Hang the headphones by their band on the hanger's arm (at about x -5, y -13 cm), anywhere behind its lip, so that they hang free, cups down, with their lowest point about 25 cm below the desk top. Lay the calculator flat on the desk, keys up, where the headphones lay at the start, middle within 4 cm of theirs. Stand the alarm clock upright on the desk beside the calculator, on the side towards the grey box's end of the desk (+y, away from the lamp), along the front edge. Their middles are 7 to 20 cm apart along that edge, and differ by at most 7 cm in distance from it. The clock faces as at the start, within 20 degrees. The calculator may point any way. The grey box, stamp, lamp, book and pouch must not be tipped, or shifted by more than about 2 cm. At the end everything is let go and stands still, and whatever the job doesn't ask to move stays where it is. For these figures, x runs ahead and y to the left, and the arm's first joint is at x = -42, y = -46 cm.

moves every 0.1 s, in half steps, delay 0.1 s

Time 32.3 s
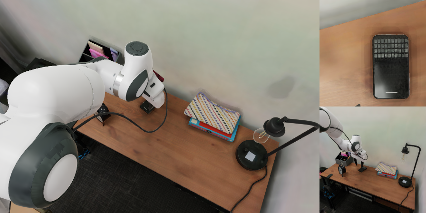C564 R483718359500600500574500433078e442589270

R498496496
R498496498
R498496498
R498496498
R511510513
R524524531
R535540544
R541556558500498500500
R537572556
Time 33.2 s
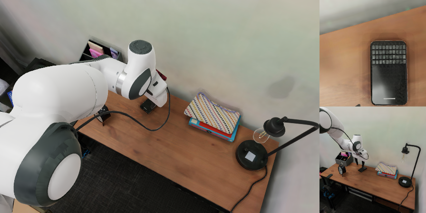C564 R486719361499600500574500433078e443591271

R531580552
R520580539
R512576529
R505566524
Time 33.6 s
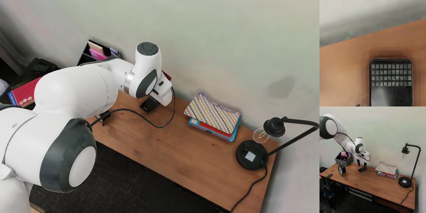C564 R491728365499600499574500433078e446600276

R503556522
R503546520
R503542520
R503534518506500498460
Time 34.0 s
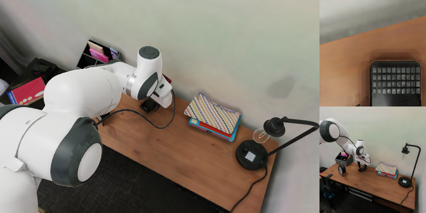C564 R491734366499600497575499433078e447604279

R503528518506500498460
R505522518506500498460
R505520518506500498460
R505520518506500498460
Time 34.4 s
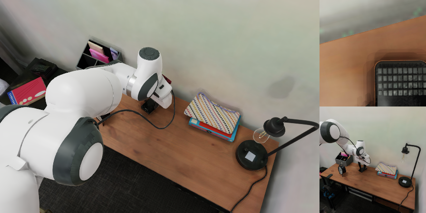C564 R490735366499600497575499433057e447605279

R505520516506500498460
R501488512
R496454506
R496454502
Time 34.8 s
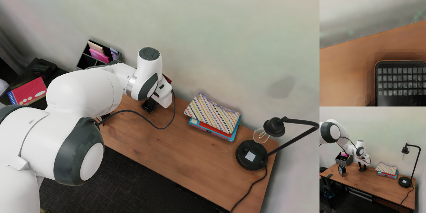C564 R491735367499600499575500433057e447605279

R496456496
R493464490
R493472486
R491476484
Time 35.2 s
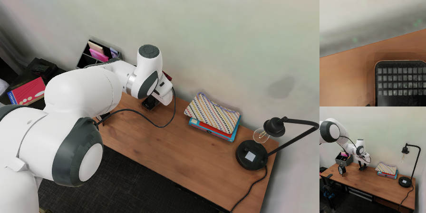C564 R491732369500600501575501433057e447604279

R491478484
R491480484
R491484484
R493488486
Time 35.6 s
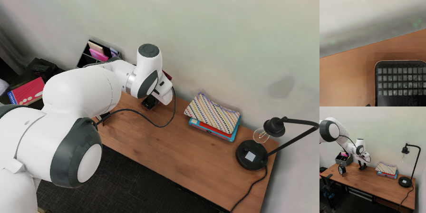C564 R491730369500600501575501433057e447603278

R495494490
R500500494
R502504498
R504504500
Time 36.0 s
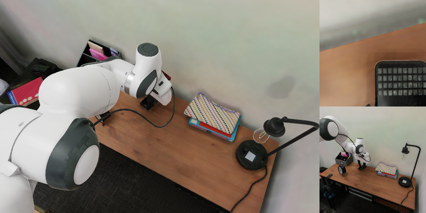C564 R490728367499600500575501433057e446601277

R504504502
R504502504
R504502504
R504502504
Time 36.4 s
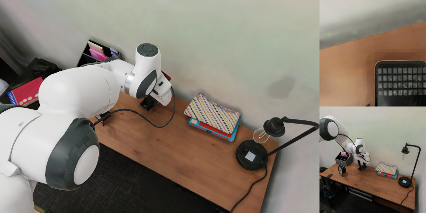C564 R490729367499600500575500434057e446601277

R504502504
R504502504
R504502504
R491502478
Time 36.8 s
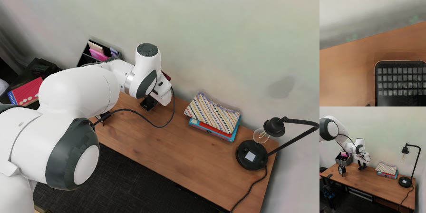C564 R490729367499600500575500433057e446601277

R479500451
R468500426
R459492410
R454486400
R452482397
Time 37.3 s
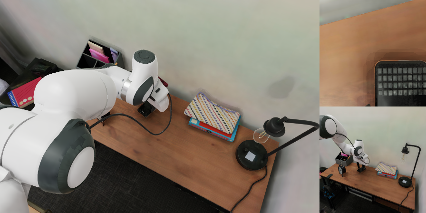C564 R486731359499600498575500433057e445597275

R452480395
R452482395
R452484395
R452486397
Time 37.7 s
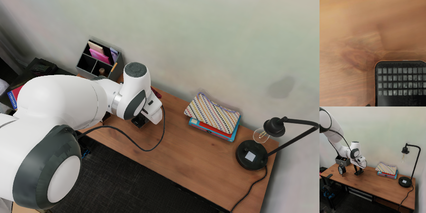C564 R480731346499600498575499433057e442588269

R454486398
R454486398
R461492410
R465496420
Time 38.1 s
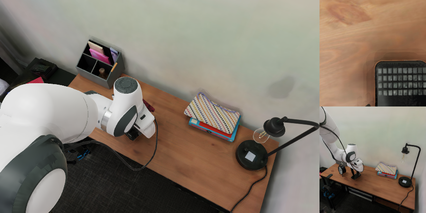C564 R474731332499600497575499433057e440582263

R475506443
R484512463
R491516480
R496518492
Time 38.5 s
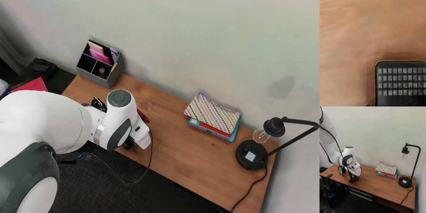C564 R470733323499600497575499433057e439580260

R496512500506500498523
R498510504506500500523
R498508506504500500519
R498508506
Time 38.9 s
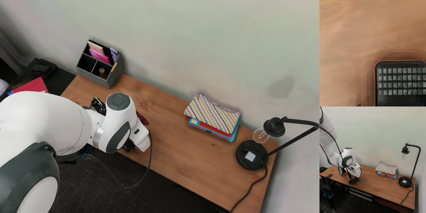C564 R470734322499600498575499433077e439580260

R498508506
R498508506
R498508506
R500458504
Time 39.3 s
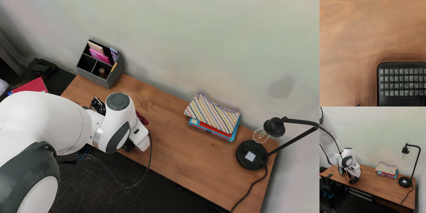C564 R469735322500600498575499434078e439579260

R500408502
R500360500
R500324492
R497354484
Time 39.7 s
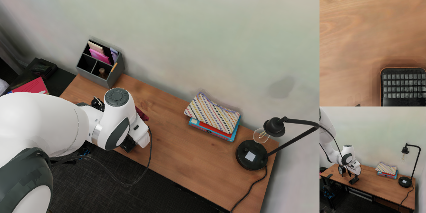C564 R470729325500600500575500433078e439577257

R493402476
R492452470
R492484470
R495494474494500498500
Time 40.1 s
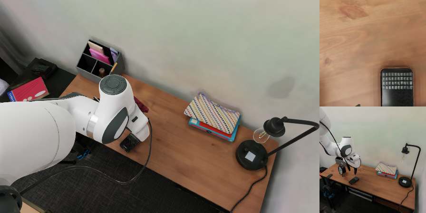C564 R470712325499600502574502433078e436569245

R497492480
R499490486
R500488492
R500488496
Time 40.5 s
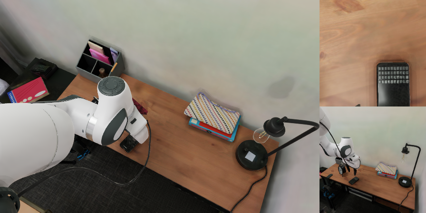C564 R470712323500600500574500433078e436569244

R500492498
R500496498
hold
hold
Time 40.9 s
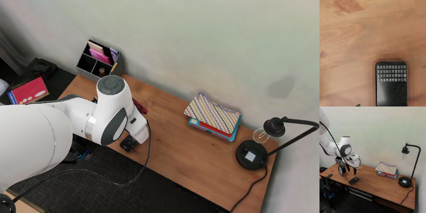C564 R470711322500600500574500433078e436568243

hold
hold
hold
hold
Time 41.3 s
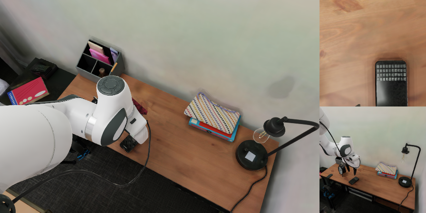C564 R469711322500600499574500433078e436568243

hold
hold
hold
hold
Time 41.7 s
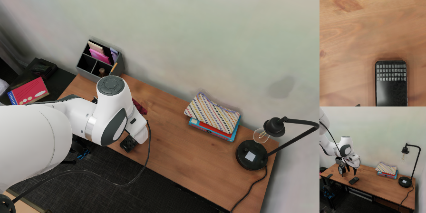C564 R469711322500600499574500433078e436568243

hold
hold
hold
hold
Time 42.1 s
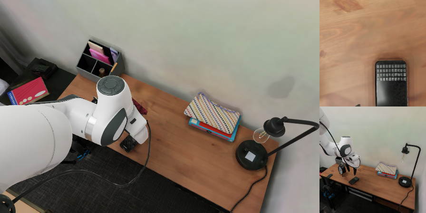C564 R469711322500600499574500433078e436568243

done
